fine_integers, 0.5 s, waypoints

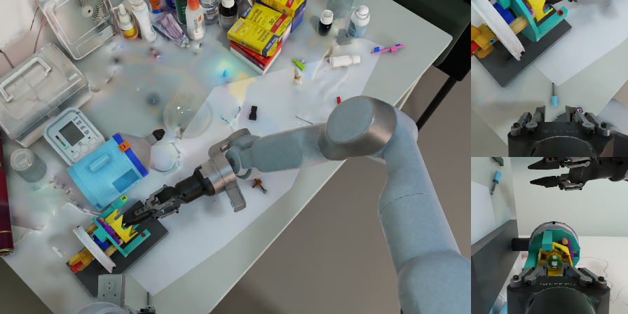R 493 34 120, 12 99 -1, 2 0 100, 22. L 331 110 82, 14 -17 -98, -57 -82 5, 35. Camera 126 24 1280, 28 -21 -94, -59 -81 0
49258,3448,11983,1576,21750,21640,2164,33117,11010,8211,28747,-8987,2857,3493

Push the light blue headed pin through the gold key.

49261,3445,11987,1588,21741,21644,1366,32816,10789,5516,29801,-8490,2011,3583
